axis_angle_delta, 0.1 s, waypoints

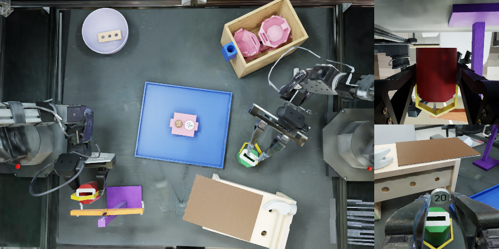R -27 -157 127, -83 53 -18, 54 84 4, 26. L -136 275 84, -95 -1 -30, 1 -100 1, 50. Camera 0 -8 853, 7 3 -100, 1 -100 -3

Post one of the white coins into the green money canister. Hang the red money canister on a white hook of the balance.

right position: 0.0 -0.4 -1.3; rotation: -0.45 0.88 -0.17 3.2; gripper: 2.1
left position: -0.1 0.1 0.0; rotation: 0.17 -0.67 -0.72 0.4; gripper: 3.8
